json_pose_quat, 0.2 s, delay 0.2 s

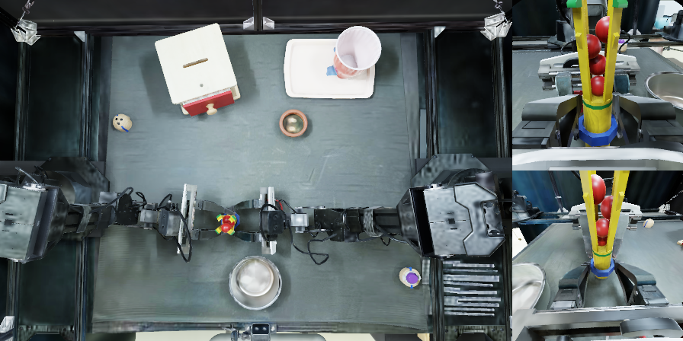R -53 70 41, -3 98 -21, 100 3 -1, 41. L -54 66 77, -10 -99 -11, -99 10 0, 29. Camera 3 -6 849, 8 1 -100, 0 -100 -1
{"right": {"position": [-0.053, 0.070, 0.041], "rotation": [0.453, -0.543, -0.556, -0.437], "gripper": 0.041}, "left": {"position": [-0.054, 0.066, 0.077], "rotation": [0.496, 0.498, -0.552, 0.448], "gripper": 0.029}}

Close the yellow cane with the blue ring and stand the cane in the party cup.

{"right": {"rotation": [0.453, -0.543, -0.556, -0.436], "gripper": 0.000}, "left": {"position": [-0.054, 0.067, 0.076], "rotation": [0.495, 0.499, -0.554, 0.447], "gripper": 0.050}}
